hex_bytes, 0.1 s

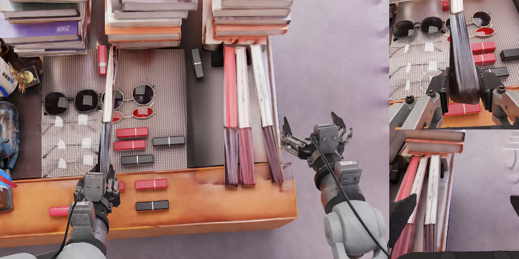R 239 1201 311, -11 57 82, 99 1 13, 100. L -196 1257 206, 0 70 71, 100 -1 0, 27. Camera 1384, 0 97 23, 100 0 0

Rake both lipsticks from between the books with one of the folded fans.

80080080080080080000077288B8557E2887805FFF
